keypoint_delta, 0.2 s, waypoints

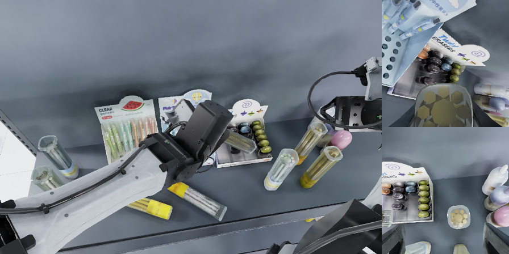R 331 431 358, -16 71 69, 99 11 11, 68. L 54 510 358, 31 62 72, 63 -70 33, 34. Camera 708, 0 81 59, 100 0 0

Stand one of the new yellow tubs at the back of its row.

R466513514462423524448497511 L455472506511463504570424529
